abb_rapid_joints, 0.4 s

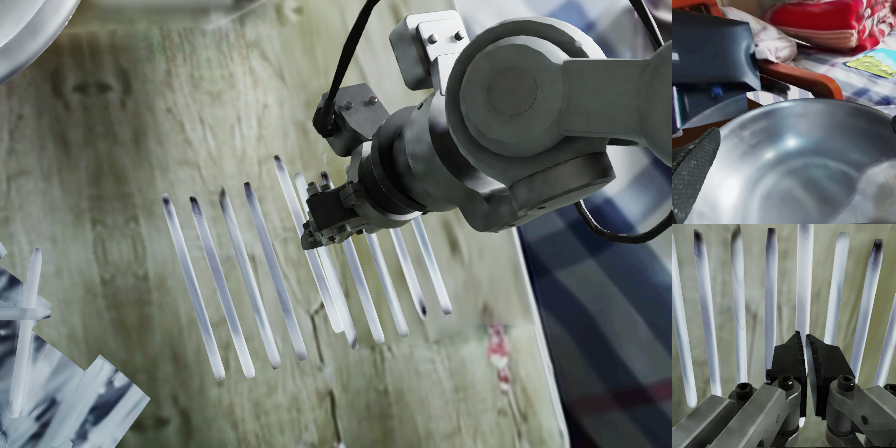R joints 25 51 -100 101 139 -25 41, 383 -164 38, 1 1 -100, 25 -97 -1, 7. L joints 77 -76 -29 -115 -12 21 3, 541 209 246, 96 -14 -26, -15 -99 -2, 100. Camera 133 199 849, 28 -41 -87, -13 -91 39
T_ROB_R: MoveAbsJ [24.9,50.6,-100.4,100.7,139.1,-24.5,41.0], vmax, fine, tool0;
T_ROB_R: g_MoveTo 7.0;
T_ROB_L: MoveAbsJ [77.0,-76.0,-29.1,-115.3,-11.6,20.8,3.4], vmax, fine, tool0;
T_ROB_L: g_MoveTo 100.4;

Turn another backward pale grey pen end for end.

T_ROB_R: MoveAbsJ [24.6,50.7,-100.3,100.9,141.5,-23.0,42.5], vmax, fine, tool0;
T_ROB_R: g_MoveTo 0.0;
